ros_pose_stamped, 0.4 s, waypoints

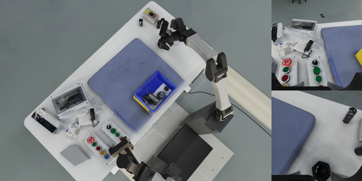R 564 -361 55, 63 32 -71, 44 -90 -1, 66. L 331 272 194, 85 -15 -50, -18 -98 0, 51. Camera 268 211 1292, 16 -17 -97, -73 -68 0
right_pose: {position: {x: 0.5640, y: -0.3614, z: 0.0552}, orientation: {x: -0.901, y: -0.207, z: -0.369, w: 0.091}}
right_gripper: {position: 0.0665}
left_pose: {position: {x: 0.3314, y: 0.2720, z: 0.1943}, orientation: {x: 0.863, y: -0.077, z: 0.497, w: 0.045}}
left_gripper: {position: 0.0509}

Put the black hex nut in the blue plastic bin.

right_pose: {position: {x: 0.5768, y: -0.3692, z: 0.0176}, orientation: {x: -0.898, y: -0.226, z: -0.364, w: 0.099}}
right_gripper: {position: 0.0670}
left_pose: {position: {x: 0.3314, y: 0.2720, z: 0.1944}, orientation: {x: 0.863, y: -0.077, z: 0.497, w: 0.044}}
left_gripper: {position: 0.0502}
